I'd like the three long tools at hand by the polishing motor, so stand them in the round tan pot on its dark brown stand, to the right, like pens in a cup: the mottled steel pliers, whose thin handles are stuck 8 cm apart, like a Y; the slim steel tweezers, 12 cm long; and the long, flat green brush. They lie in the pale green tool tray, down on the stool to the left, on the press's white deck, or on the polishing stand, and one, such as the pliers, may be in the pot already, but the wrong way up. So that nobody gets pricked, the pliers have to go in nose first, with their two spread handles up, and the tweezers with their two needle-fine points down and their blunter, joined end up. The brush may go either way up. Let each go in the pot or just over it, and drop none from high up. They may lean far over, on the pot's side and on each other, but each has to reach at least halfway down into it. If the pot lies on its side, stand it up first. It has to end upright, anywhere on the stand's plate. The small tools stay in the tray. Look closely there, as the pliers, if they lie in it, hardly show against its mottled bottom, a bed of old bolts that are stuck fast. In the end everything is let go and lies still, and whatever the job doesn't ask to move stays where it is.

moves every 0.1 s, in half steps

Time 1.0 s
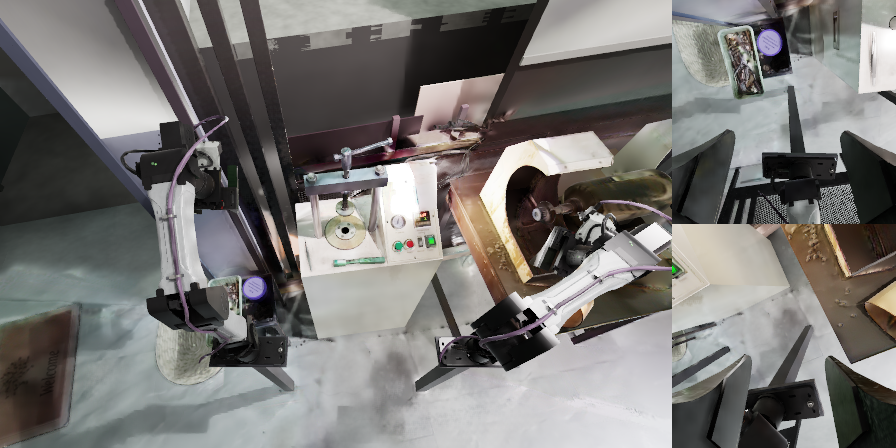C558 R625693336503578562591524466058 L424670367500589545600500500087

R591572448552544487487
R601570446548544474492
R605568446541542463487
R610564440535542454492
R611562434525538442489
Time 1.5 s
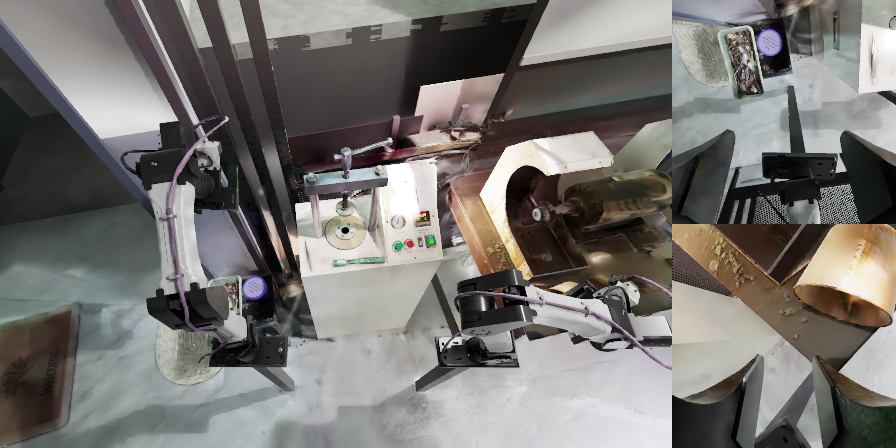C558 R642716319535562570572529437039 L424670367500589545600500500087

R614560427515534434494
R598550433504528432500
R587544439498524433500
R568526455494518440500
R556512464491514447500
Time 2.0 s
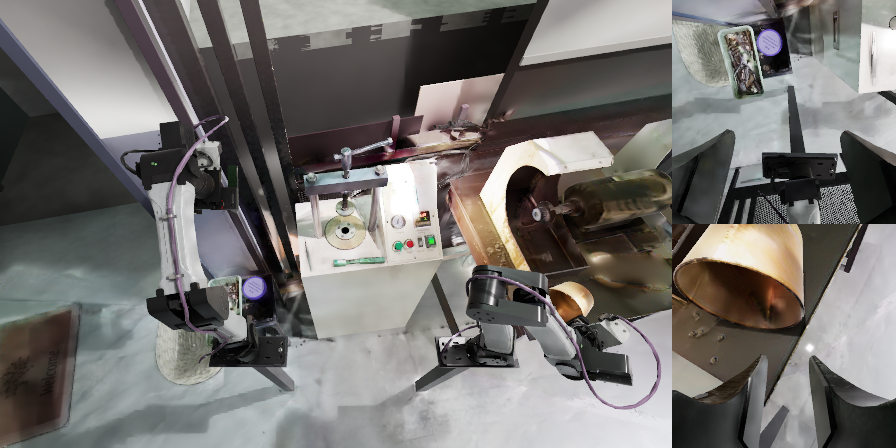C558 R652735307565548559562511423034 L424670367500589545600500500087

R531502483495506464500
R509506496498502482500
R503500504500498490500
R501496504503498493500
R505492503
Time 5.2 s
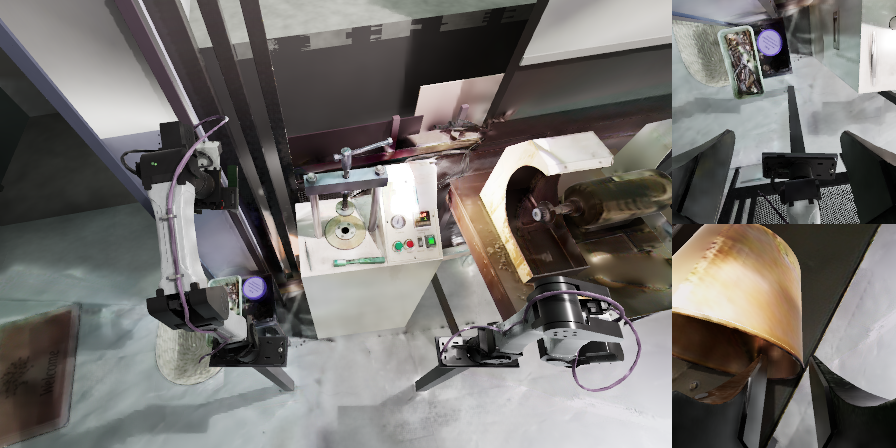C558 R663743316568542560564507423034 L424670367500589545600500500087

R519494494495504495500
R511498496495502497500
R507500496
R505500497
hold
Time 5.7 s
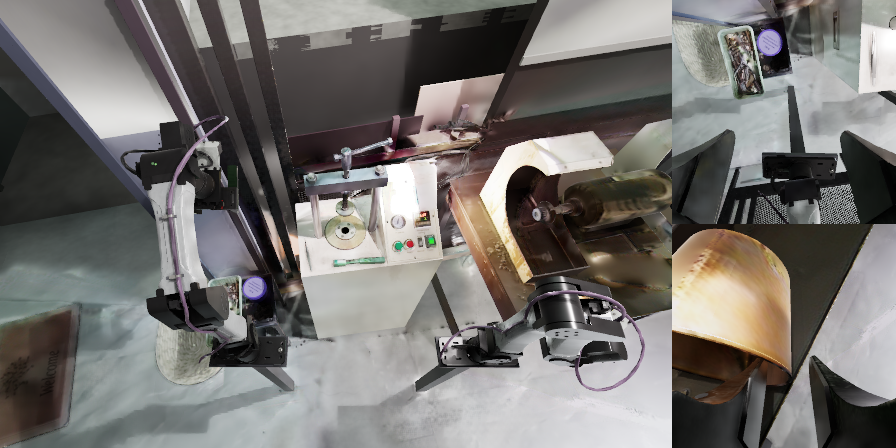C558 R664742315569542558563505422034 L424670367500589545600500500087

hold
hold
hold
R500498500500500498466
R500500500500500500466
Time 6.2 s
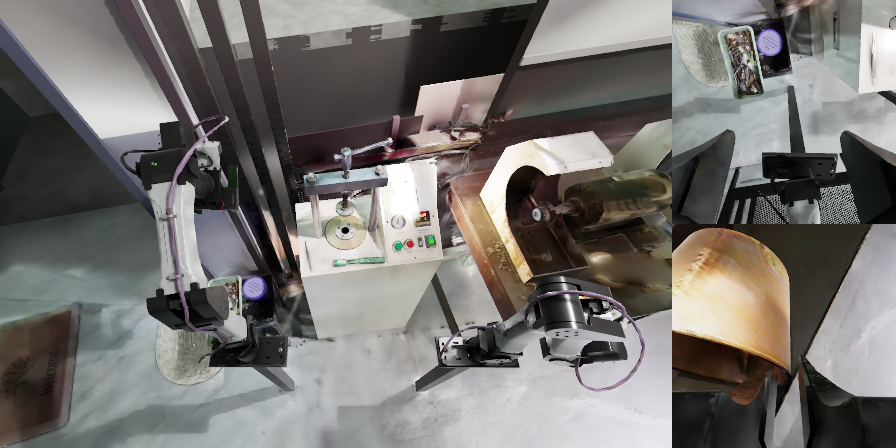C558 R665742315570541559563504422012 L424670367500589545600500500087

R500500500500500500483
R495506497498502502493
R495506497498502502493
R496504499498500502493
R482504500501504516493
R467502499504506530493
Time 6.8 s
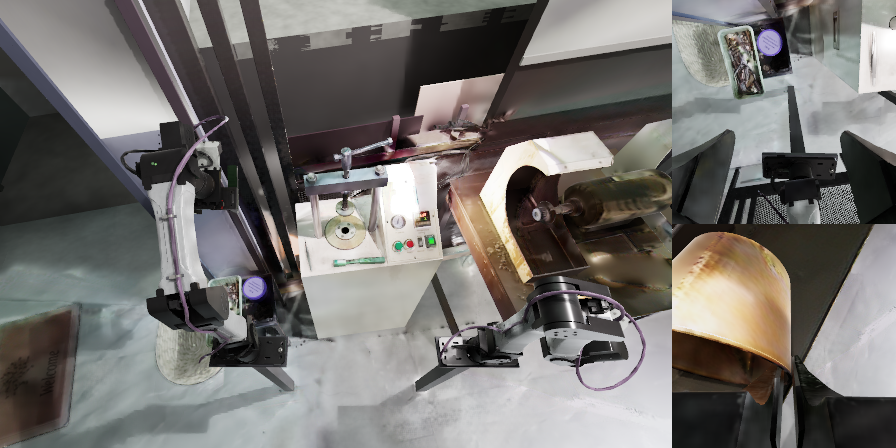C558 R665741315570542558562504422007 L424670367500589545600500500087

R467490501514516550493
R473480506524524567493
R486478509532534577493
R486484513536538583493
R480494514536542586493
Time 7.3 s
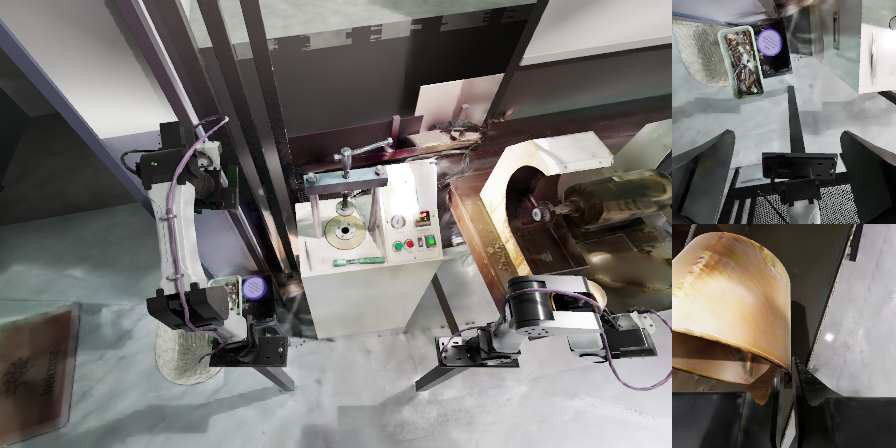C558 R667735315563556553546529416007 L424670367500589545600500500087

R479498517535546589493
R480500521531548592493
R484494522527550590493
R497488525520554588493
R506484527514558587493
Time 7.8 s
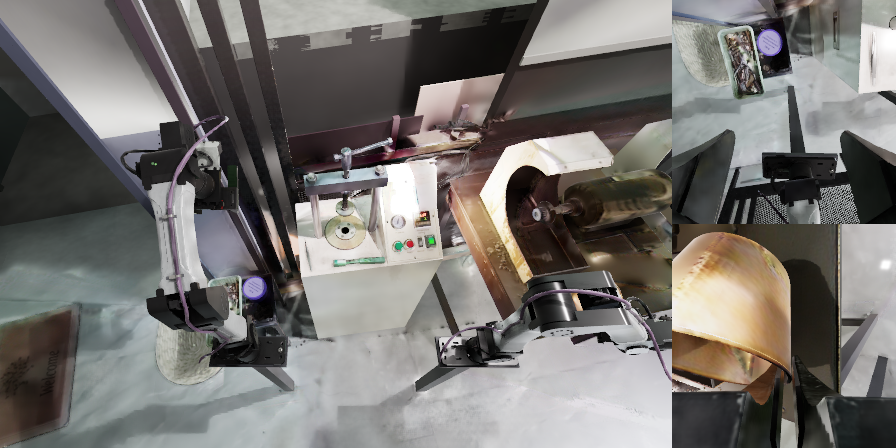C558 R671731318547575547504552414007 L424670367500589545600500500087

R520482537508560586493
R531480543501562585493
R537480550497562584493
R534480554496560587493
R523486550496560587493
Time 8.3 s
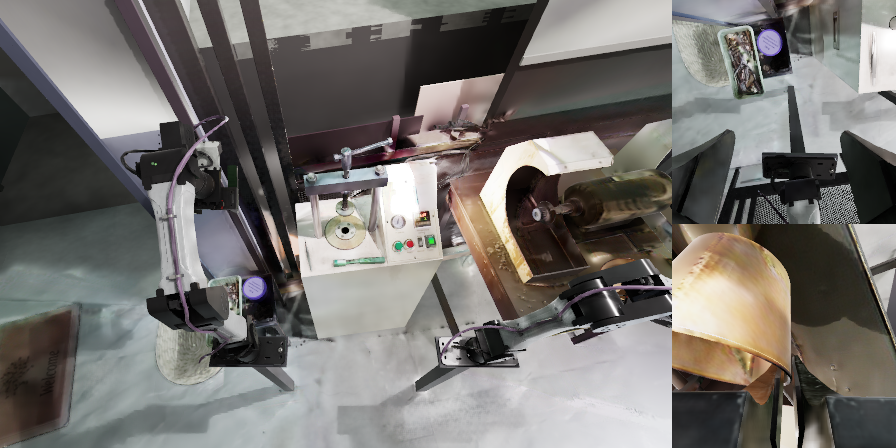C558 R688725329527589536460544420007 L424670367500589545600500500087

R511492545494560587493
R495502536492556581493
R486510531491550575493
R479520525495542564493
R478526523497534554493
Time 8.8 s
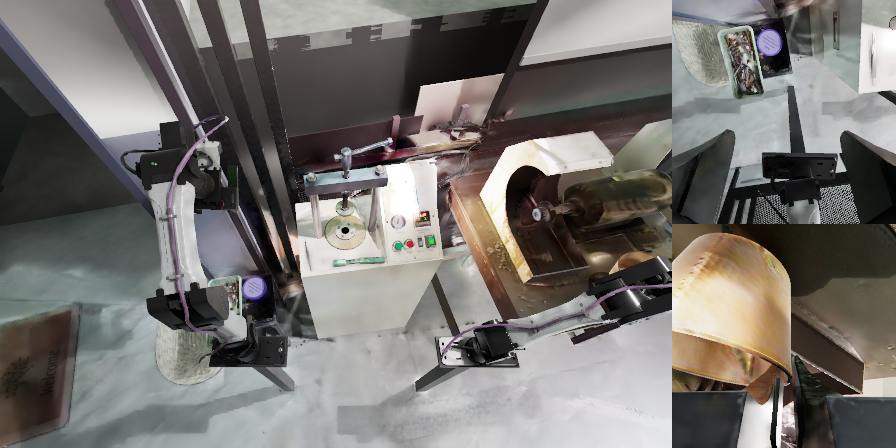C558 R699726338506595530430526433007 L424670367500589545600500500087

R476528513498522539493
R480524510501512524493
R477514507502508518494
R477506505501506516493
R478506504501506516494
R478506504501506516494
R478506504501506516493
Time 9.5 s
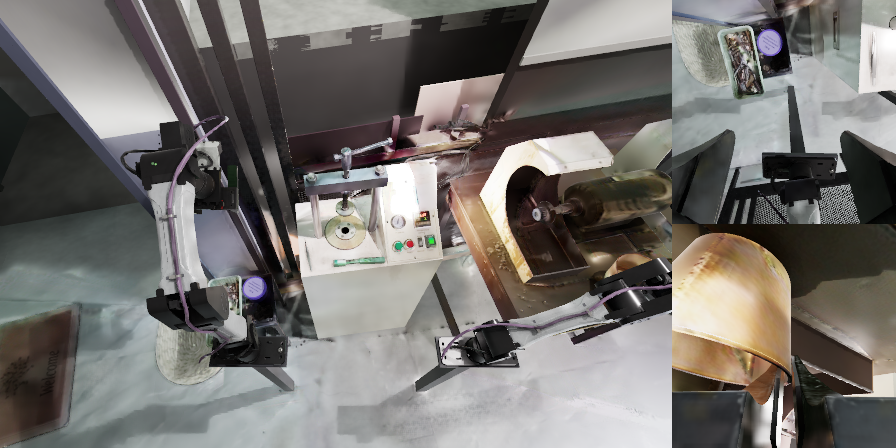C558 R699730339501596529426521436007 L424670367500589545600500500087

R478506504501506516493
R478504504501506514494
R482500504502504512494
R487496505504502507494
R493496504
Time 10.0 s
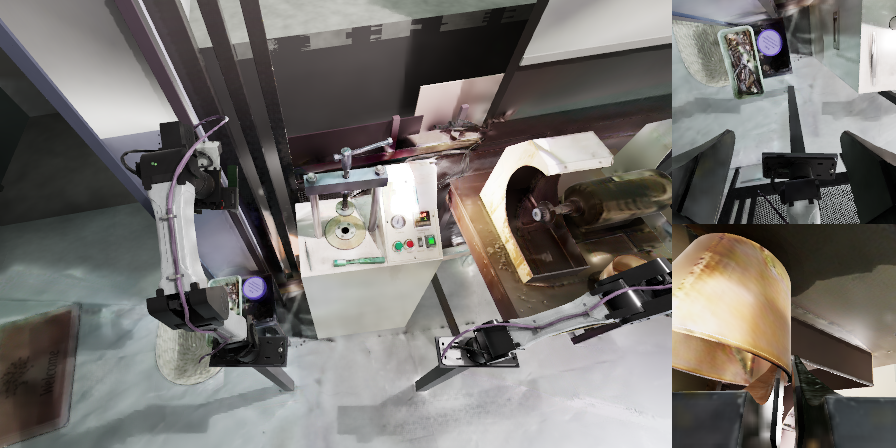C558 R697731339496596529424516437007 L424670367500589545600500500087

R496498503
hold
hold
hold
hold
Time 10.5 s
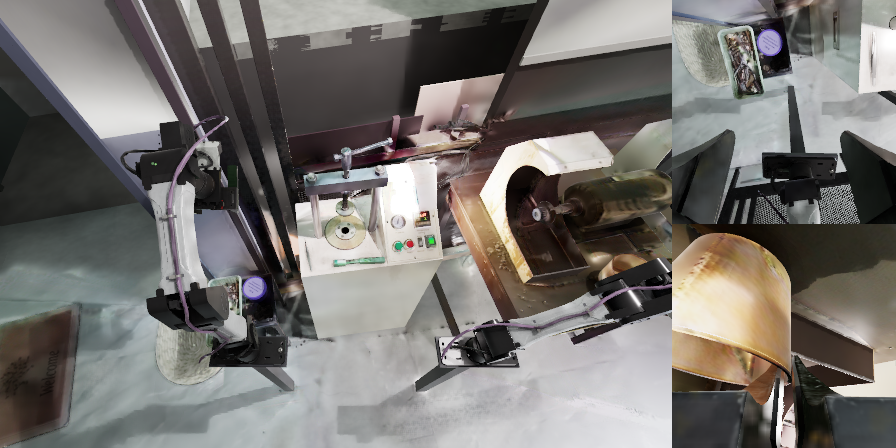C558 R696730339495595530423516438007 L424670367500589545600500500087

hold
R510512500499500496494
R517522503500500492494
R516532501500500492494
R513538501501500494493
R508538500
R506534501
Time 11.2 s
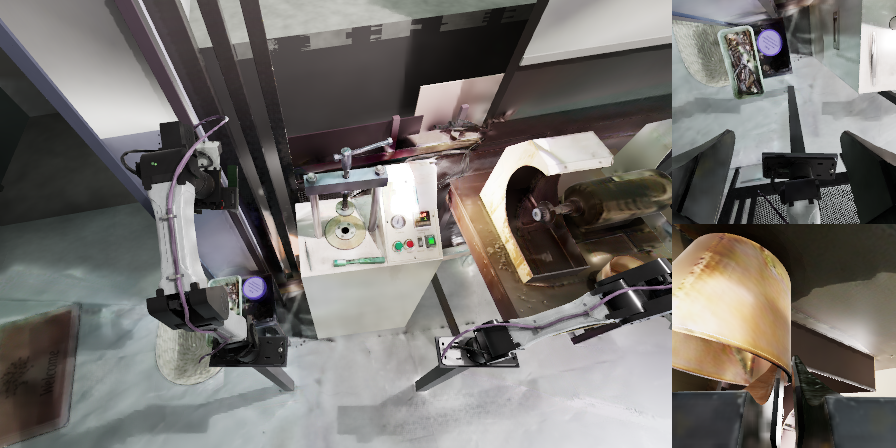C558 R697734339496595530424516438007 L424670367500589545600500500087

R502526500500500498494
R498522498498500500494
R500518498
R500516498
R500516498
R500516498
R500516498
R500516498
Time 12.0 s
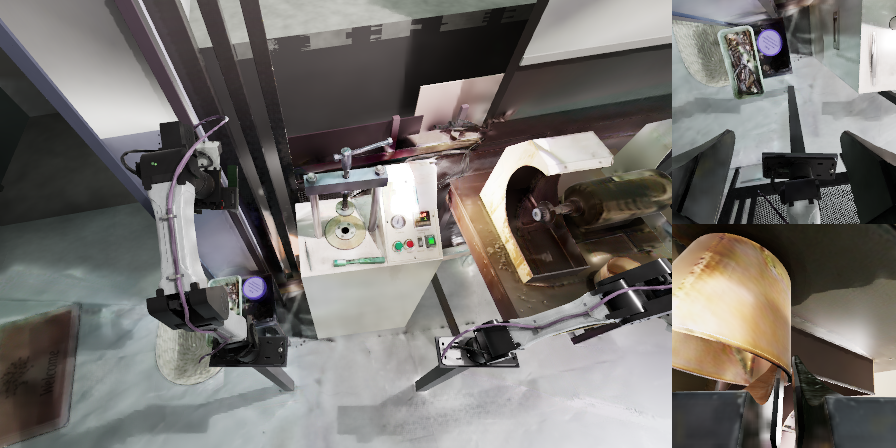C558 R696736339494595530423515438007 L424670367500589545600500500087

R502512500
R506508499
R504506499
R502504498
R502504498
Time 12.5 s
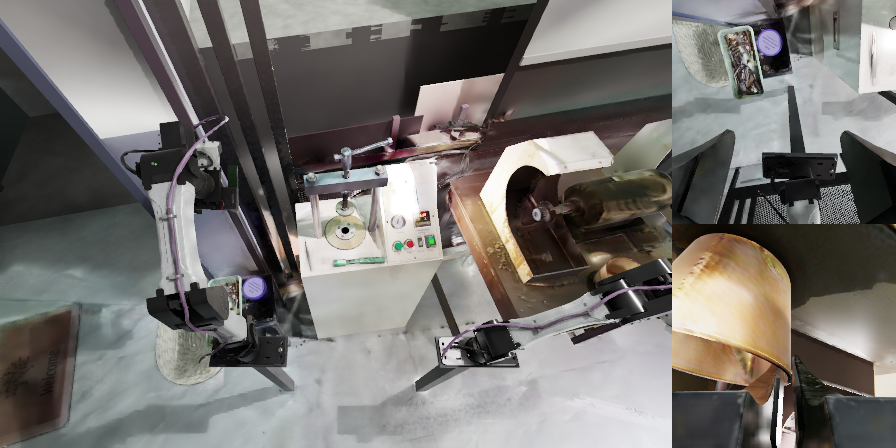C558 R696736339495595530423516438007 L424670367500589545600500500087

R502504498
R502504498
R500504498
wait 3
R498502500500500500524
R498502500500500500524
R500500500500500500519
R504492501
R504490501
R504490501
R504490501
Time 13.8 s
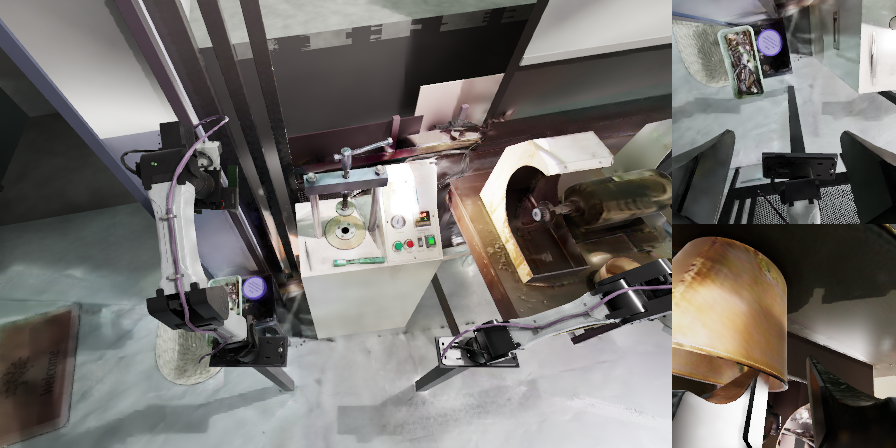C558 R696738339495595530423516438030 L424670367500589545600500500087

R492472489496498503500
R479458478494496509500
R460430474487490507500
R445408473480484504500
R420408488471472488500
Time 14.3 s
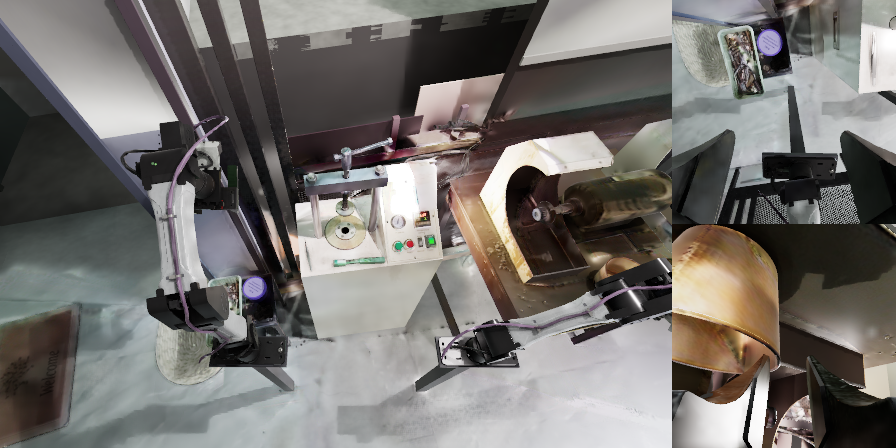C558 R694733337493597524425511435030 L424670367500589545600500500087

R404400508464460467500
R369416517464452463500
R362442516467450460500
R364480502470452463500
R366502493472452465500
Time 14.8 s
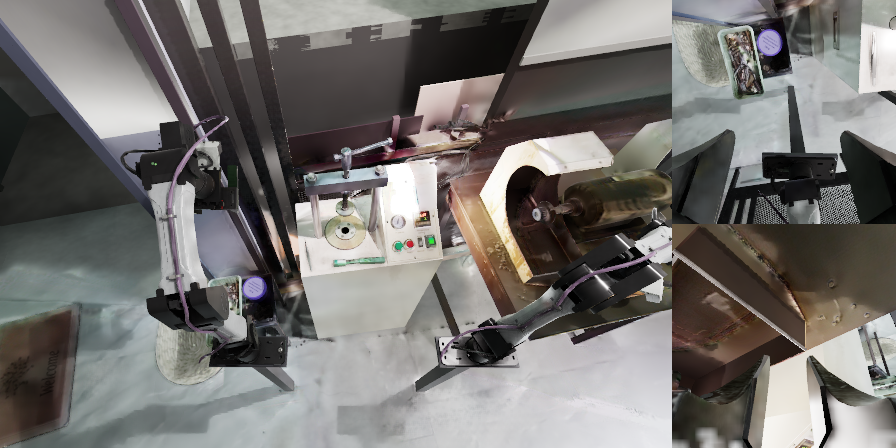C558 R662722342502600503450504414030 L424670367500589545600500500087

R367512491477450466500
R368512495482446465500
R367516497491442465500
R367522499495438468500
R362524504503432473500
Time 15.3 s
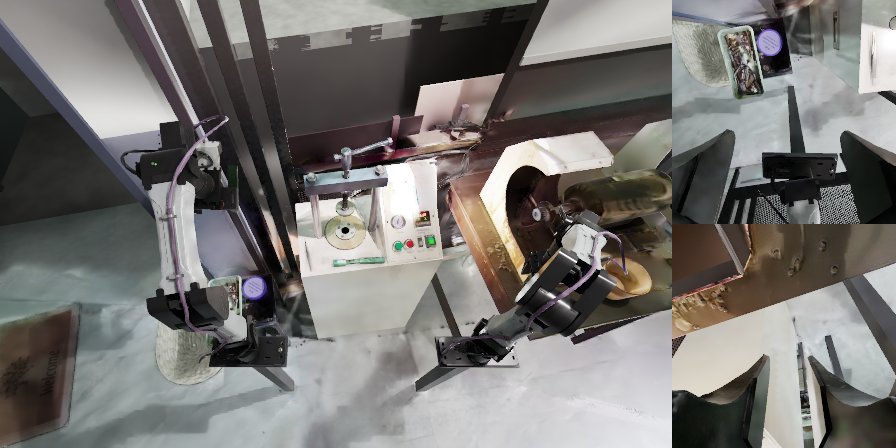C558 R627728343516599496489498401030 L424670367500589545600500500087

R357524511508428480500
R349518513514422489500
R342512514518418496500
R342500508516416501500
R342492504515414505500
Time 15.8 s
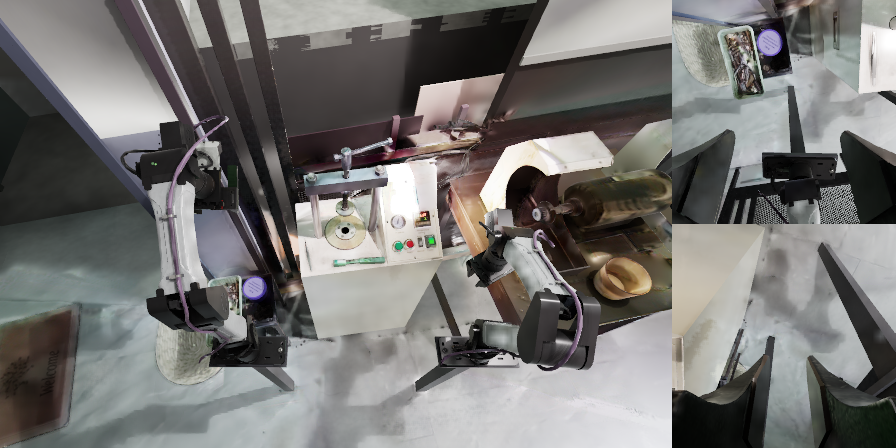C558 R592730344517598512550502413030 L424670367500589545600500500087

R350480505515416503500
R356472505515418501500
R358458515518424500500
R355444532523428501500
R353440541526436499500
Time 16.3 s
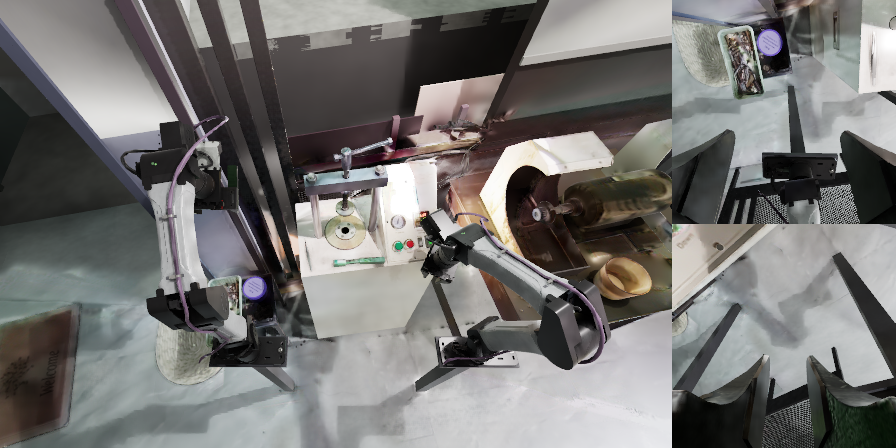C558 R560724345504596526590508457030 L424670367500589545600500500087

R354440545530440496500
R355442549533448493500
R352442555535454493500
R349448558540460494500
R347452558542464493500
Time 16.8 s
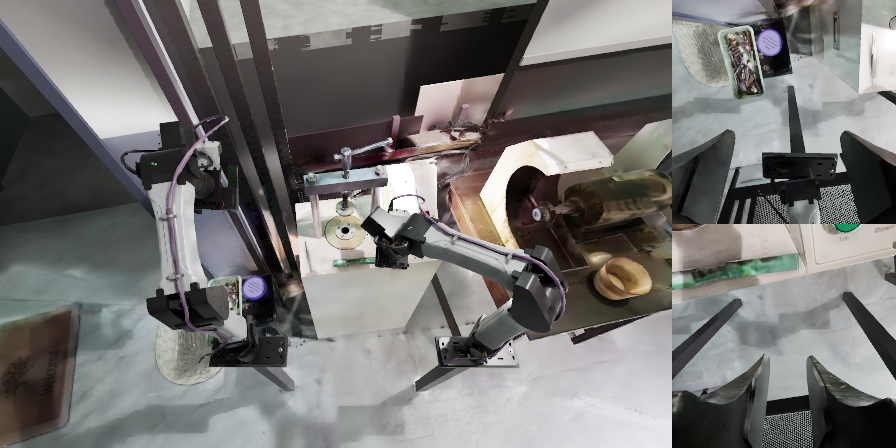C558 R527716351496592540599508493030 L424670367500589545600500500087

R345462553544468495500
R343466553544472495500
R343478549546476497500
R340486547548478496500
R355500538545484499500
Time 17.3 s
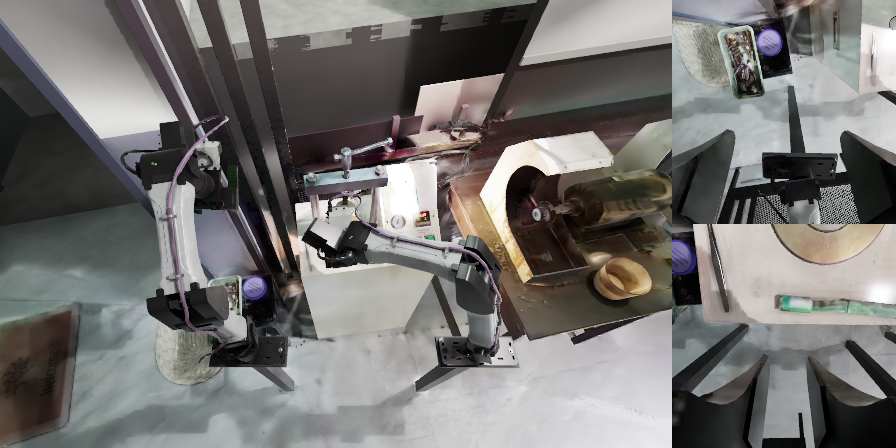C558 R494716356489582557599503515030 L424670367500589545600500500087

R366508534543486499500
R396512532535492503500
R415514532532496506500
R452514522522498506500
R474514514513498503500
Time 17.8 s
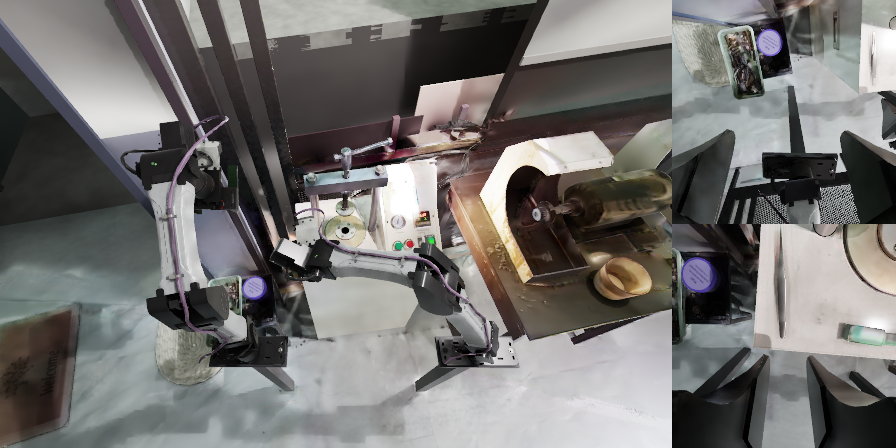C558 R477724356486574566598499521030 L424670367500589545600500500087

R486500513509500502500
R493496514509500502500
R495496513508500500500
R495492513509500502500
R495492513509500502500
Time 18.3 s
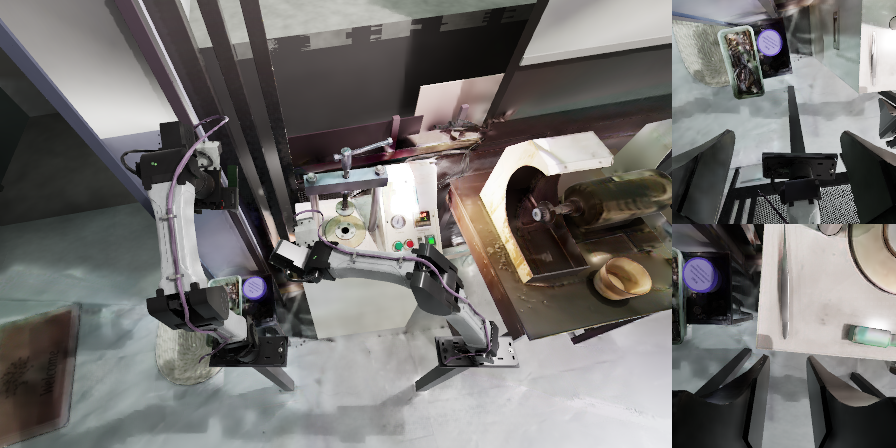C558 R476725356486574566598499521030 L424670367500589545600500500087

R495492513509500502500
R495494513507500503500
R498496509
R501498506
R503500504
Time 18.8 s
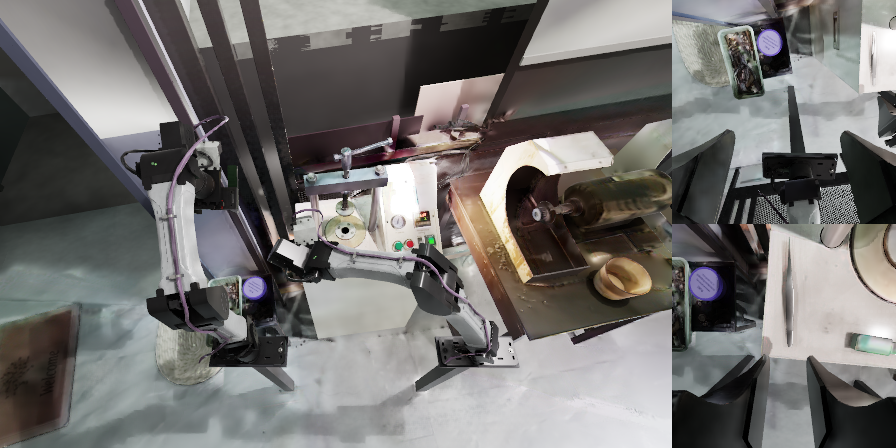C558 R475724358485572568598500521030 L424670367500589545600500500087

R504502501
R506502501
R506502499
R504500499
hold
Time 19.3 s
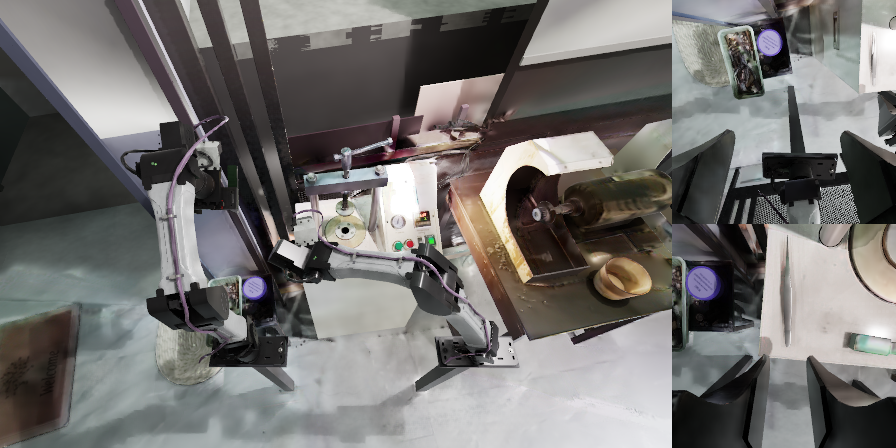C558 R475724358485572568598500521030 L424670367500589545600500500087

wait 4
R490504510500496502500
R478512521499492504500
R472532532501492506500
R472554541499494506500
R479572535
R486580523496498501500
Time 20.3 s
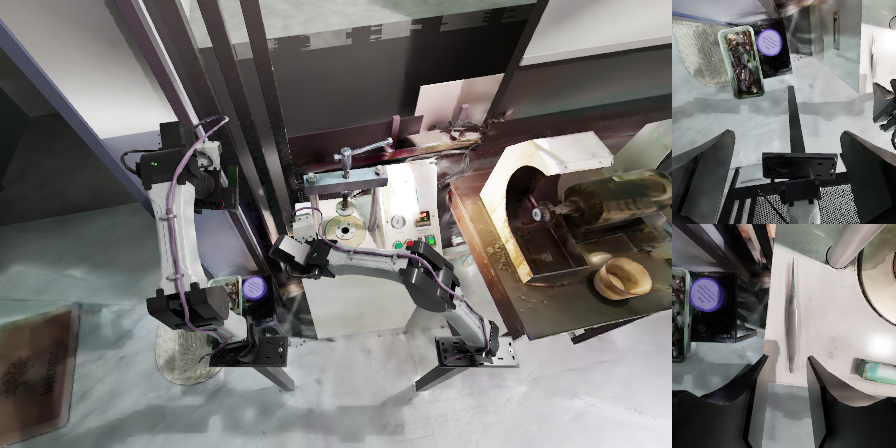C558 R473729364483570570597501523030 L424670367500589545600500500087

R490572510
R488560502496498503500
R490550500
R490544500
R496540499496500499500
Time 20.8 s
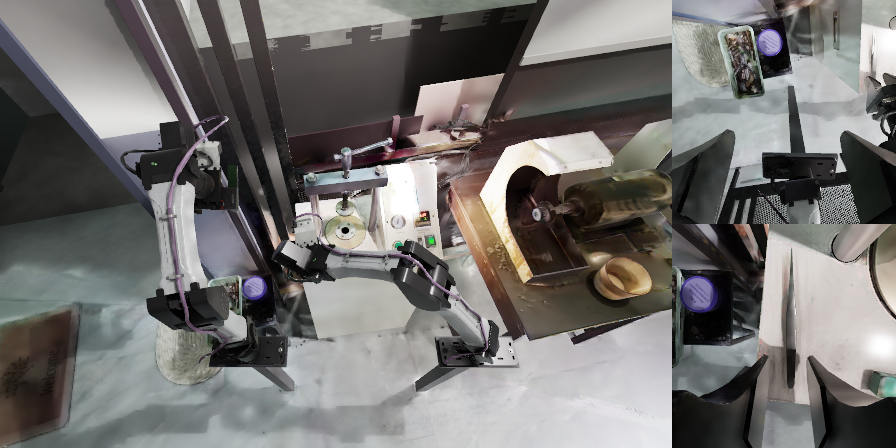C558 R473737365484570570597501522030 L424670367500589545600500500087

R503540495495500497500
R503534495495500497500
R501528496
R498522498
R498522498
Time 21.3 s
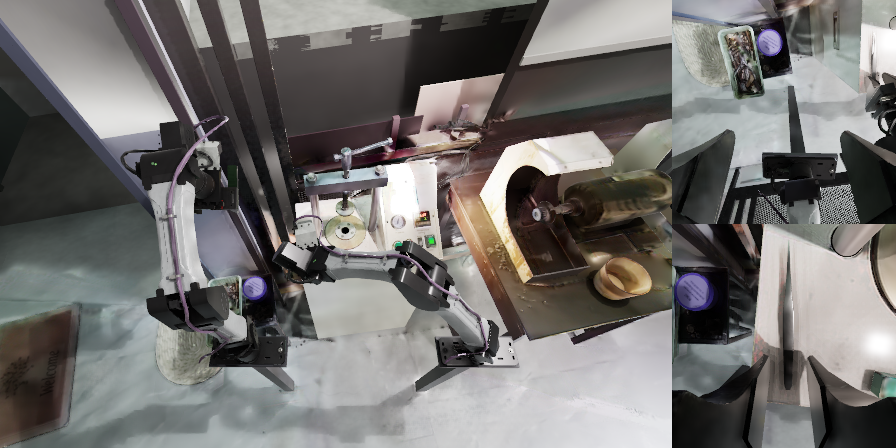C558 R474739365485570570597499522030 L424670367500589545600500500087

R498522498
R498520498
R498514498
R500512498
R502512498
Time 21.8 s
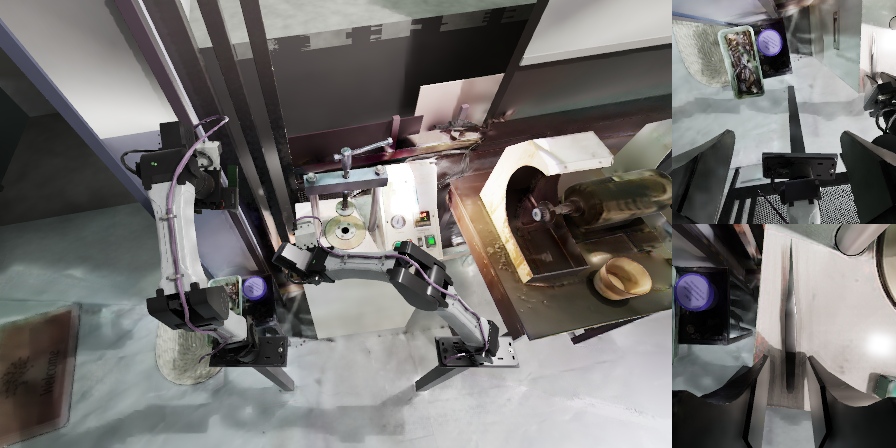C558 R473740365484570570597500522030 L424670367500589545600500500087

R502512498
R502510498
R502510498
R502510498
R502510498
R502510498
R502510498
R502510498
R504508497
R502506500
R500504500
R502504500498500498470
R502504500498500498470
R501504496496498499485
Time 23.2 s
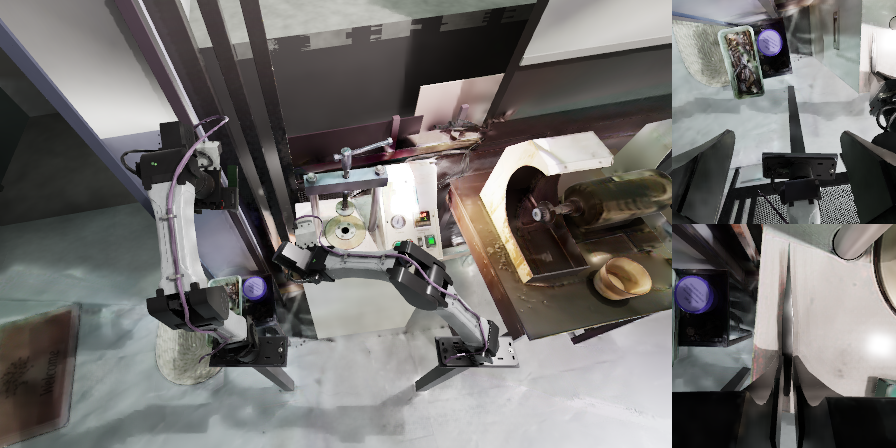C558 R473740366485570570598500522007 L424670367500589545600500500087

R500504492496498499493
R500504492496498499493
R501504494496498499493
R506498491495498495493
R514490487494498491493
R516468487494498489493
R516446487494498489493
R514434487496498493493
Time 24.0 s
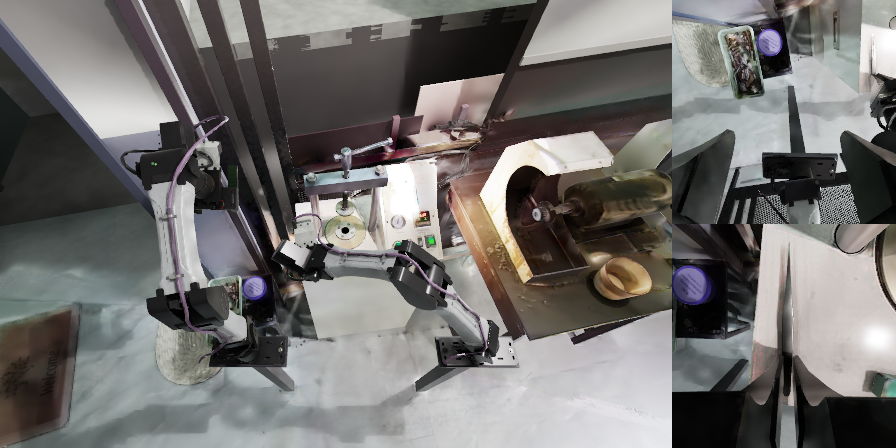C558 R474740365485573567597499523007 L424670367500589545600500500087

R509424496
R497420505507502505493
R486414511510502510493
R486420511513502512493
R492426510512502510493
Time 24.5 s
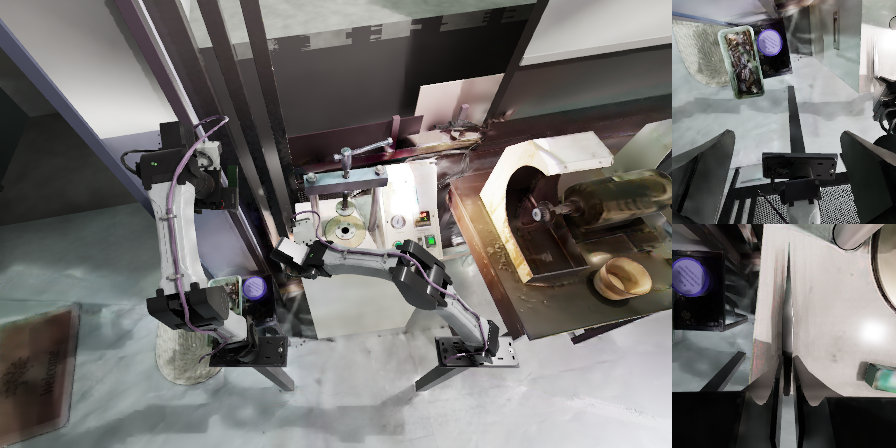C558 R474737363486575564597497524007 L424670367500589545600500500087

R494430509510502508493
R494430509510502508493
R494430509512502508493
R494430509512504508493
R496432509512504508493
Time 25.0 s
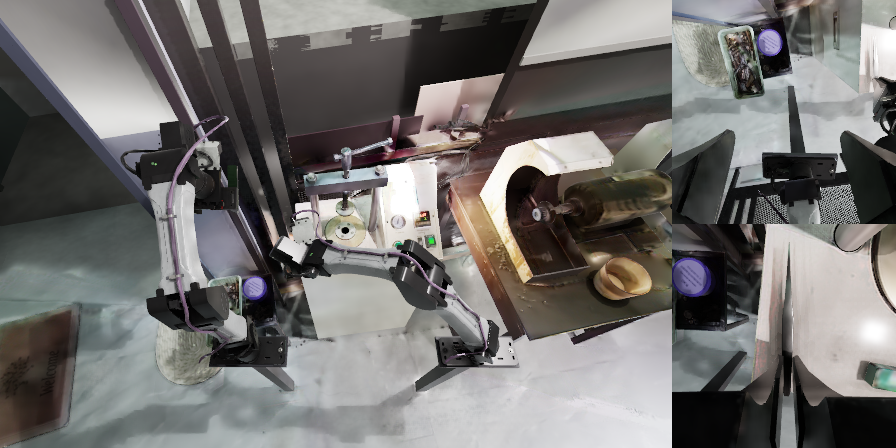C558 R474736363486575565597497524007 L424670367500589545600500500087

R498438511512504508493
R500450508509502506493
R499466506507502505493
R501486504
hold
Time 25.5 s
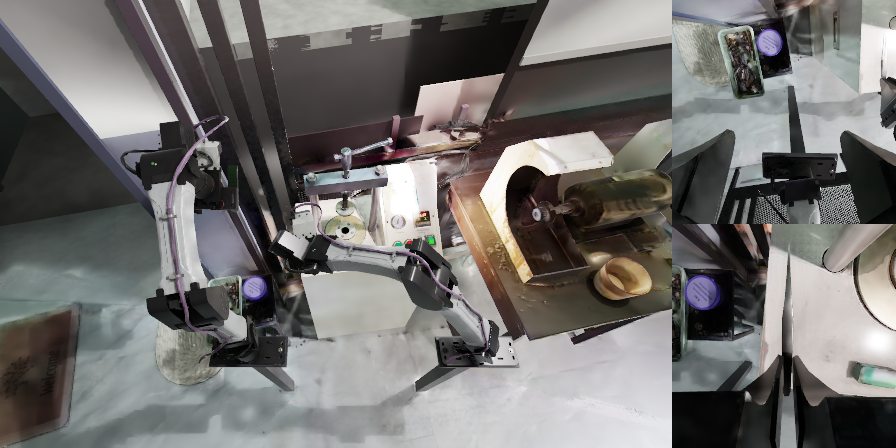C558 R473728365485571568597500522007 L424670367500589545600500500087

R502508500
R500508498
R500506498
R500508498
R500508500
R500506500
R500506500
R500506498
R500506498
R516506478495486487493
R533504461492474473493
R567492439491456455493
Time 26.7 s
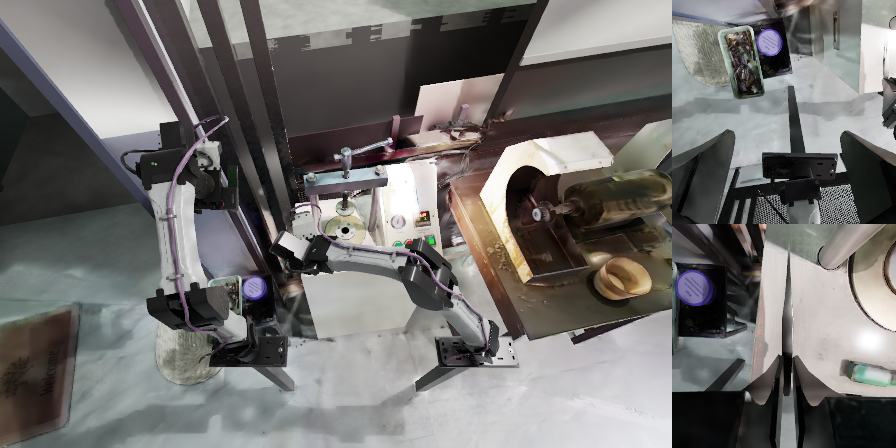C558 R476729364486573567596494526007 L424670367500589545600500500087

R594474421488442443493
R626452429487436437493
R646438445486432433493
R661442471485438436493
R669452485483444436493
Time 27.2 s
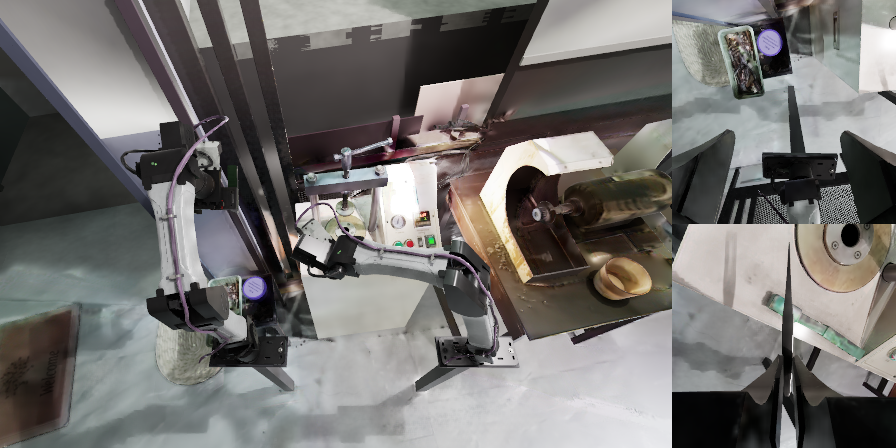C558 R499717354491579560575466557007 L424670367500589545600500500087

R675464505481454439493
R676468510480458441493
R673472507476462446493
R672472503475464448493
R672474501472468453493
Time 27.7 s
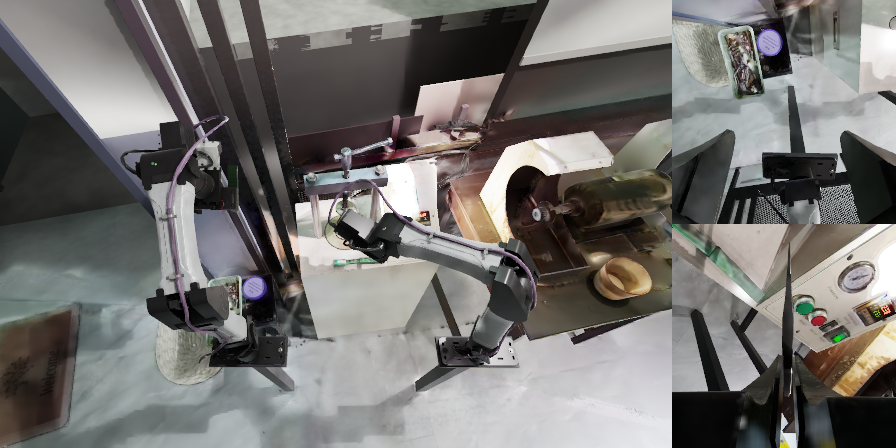C558 R532707360506584554551451570007 L424670367500589545600500500087

R671476497470470455493
R670480491467472458493
R667482486465474458493
R665486476462476463493
R663488470460478465493
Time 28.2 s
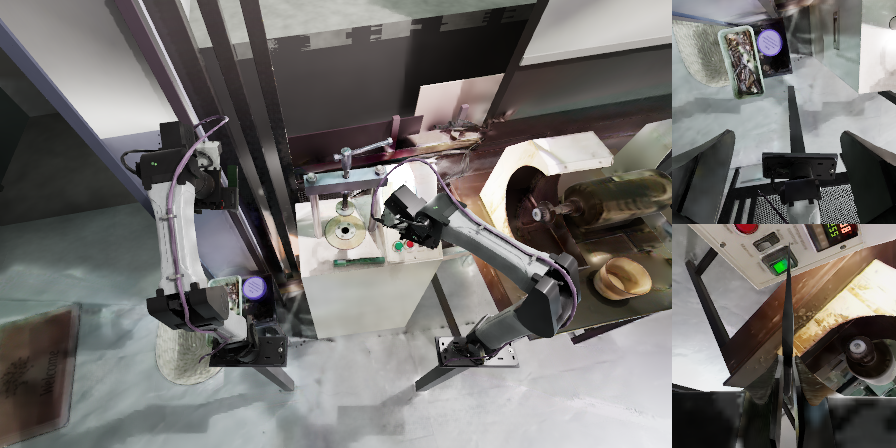C558 R566699363522587544536451579007 L424670367500589545600500500087

R663488460457482470493
R658488453456482474493
R652490444455486479493
R649492439453486481493
R643492433452490487493
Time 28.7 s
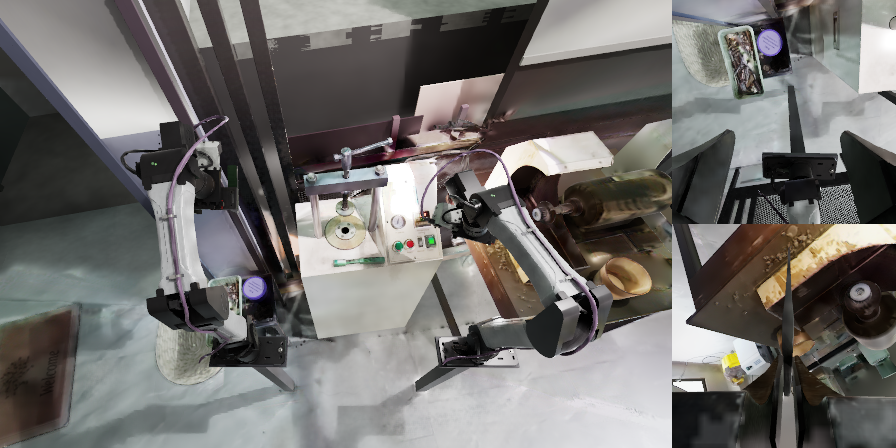C558 R597693359535589530533458585007 L424670367500589545600500500087

R641492432453494491493
R640490436458500494493
R638484445465502497493
R641476462475508499493
R647476480481512498493
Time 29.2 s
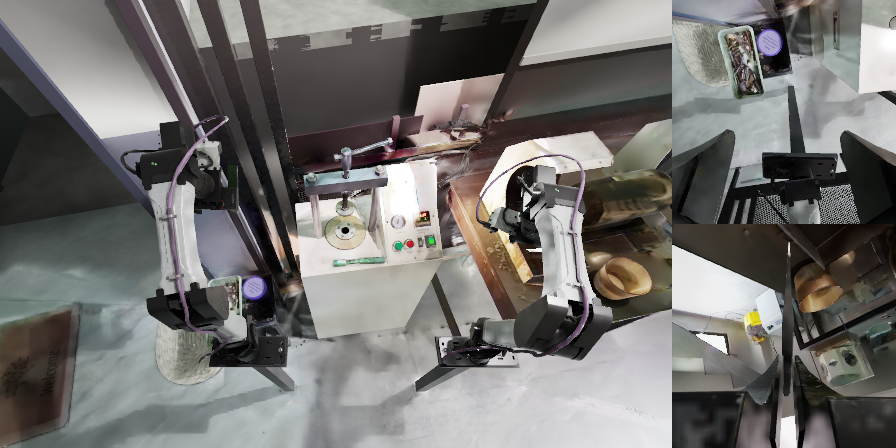C558 R630688346544589508543471585007 L424670367500589545600500500087

R654490493483514497493
R658500502487518499493
R662510513493518495493
R666516525498518492493
R666530533502518489493
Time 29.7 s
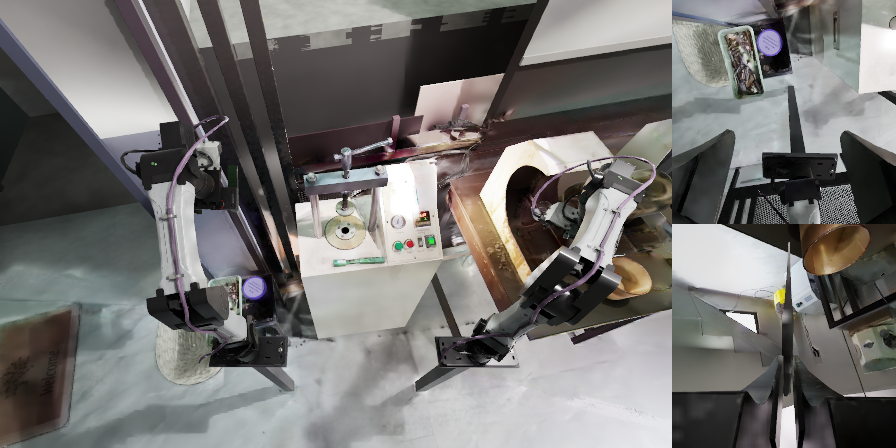C558 R665688343545588489562477575007 L424670367500589545600500500087

R667540535503518487493
R650550534505518487493
R634554534507518486493
R605552531508514488493
R586548529508510490493
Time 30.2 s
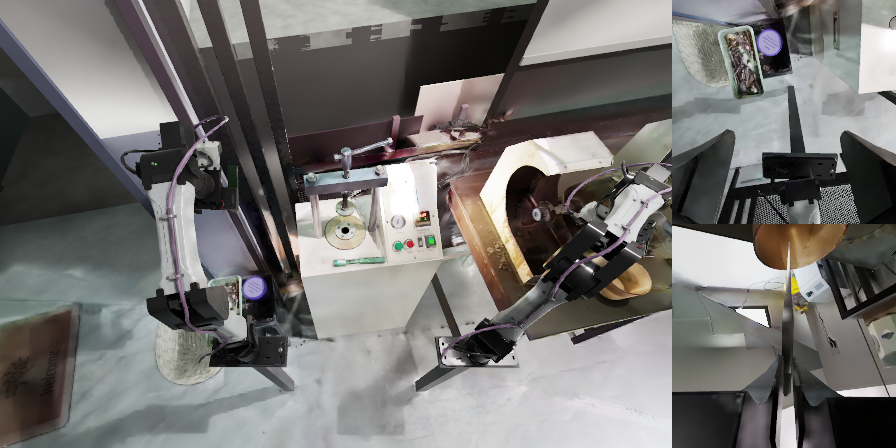C558 R690697346548586484570473566007 L424670367500589545600500500087

R557540521505506495493
R540534514502504500493
R525526511
R519520510
R514518507
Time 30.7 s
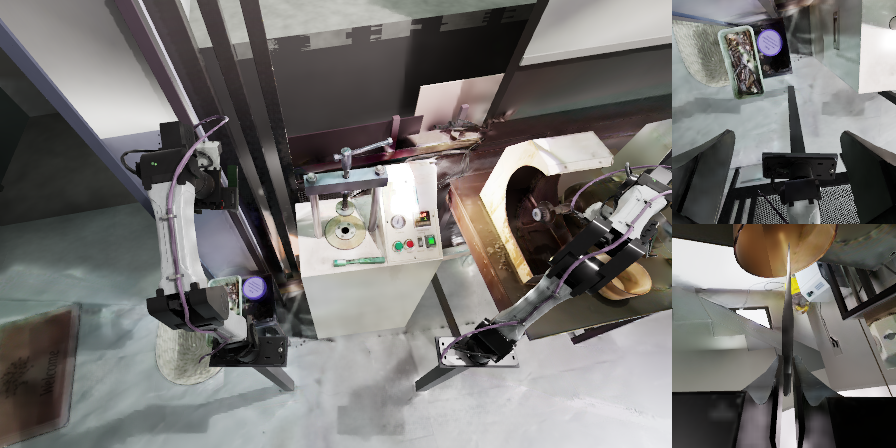C558 R695700348548586484571472565007 L424670367500589545600500500087

R514518507
R511518506
R511520506
R509518504
R507510505
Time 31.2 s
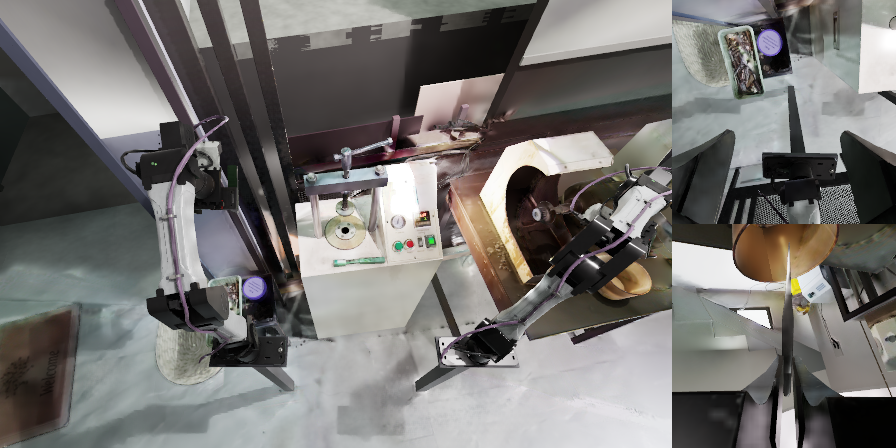C558 R696703348548586483572473564007 L424670367500589545600500500087

R505502505
R503500504
hold
hold
hold
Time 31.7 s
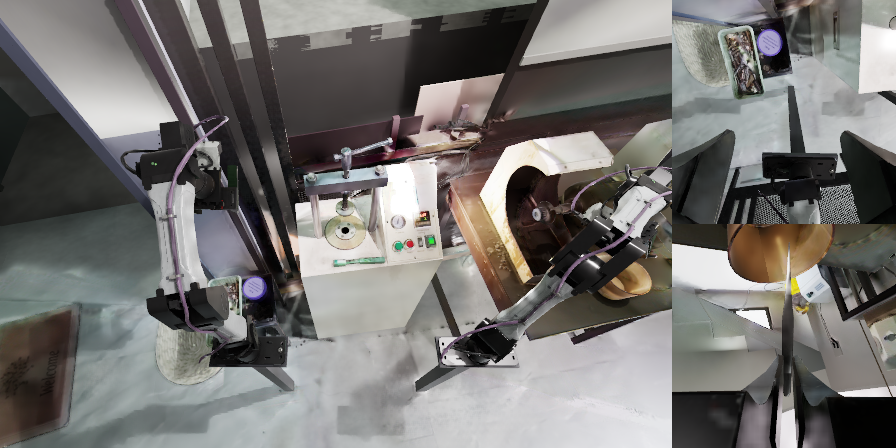C558 R697702349548586483571472564007 L424670367500589545600500500087

hold
R516502501502496502493
R533504501503492504493
R560510492502490502493
R576514484502490502493
R580530483502490498493
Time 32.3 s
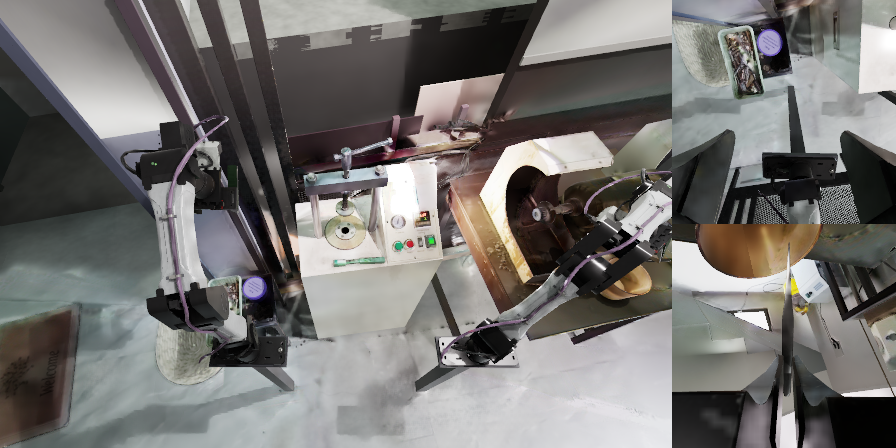C558 R707704345549586485572470563007 L424670367500589545600500500087

R579540486503490495493
R553560497503492495493
R532574506503496493493
R508586509
R498592509498496502493
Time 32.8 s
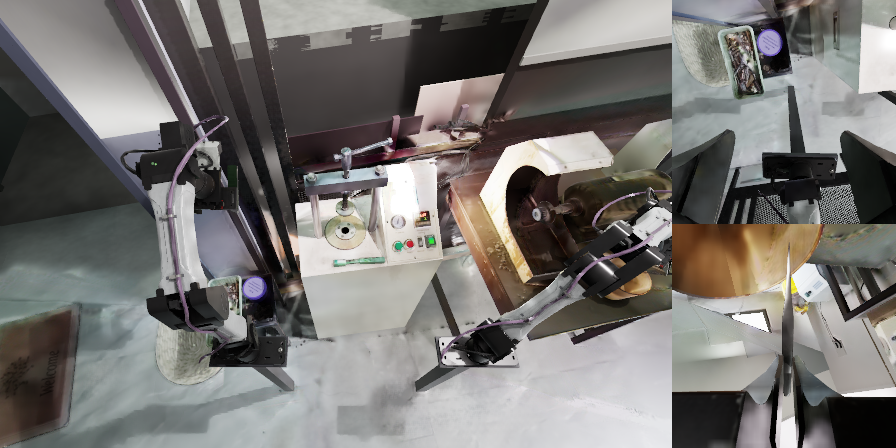C558 R715716341551585485572468561007 L424670367500589545600500500087

R495580507
R495570507
R493558506498494502493
R493550506498494502493
R488540502497496505493
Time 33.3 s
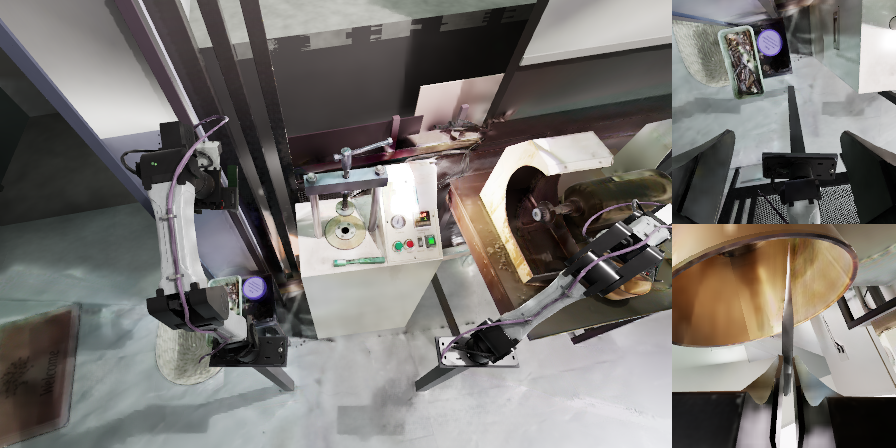C558 R715726341551585485572468561007 L424670367500589545600500500087

R481538498494496509493
R481532498494496509493
R481528498494494509493
R482524500495494507493
R482522500495494507493
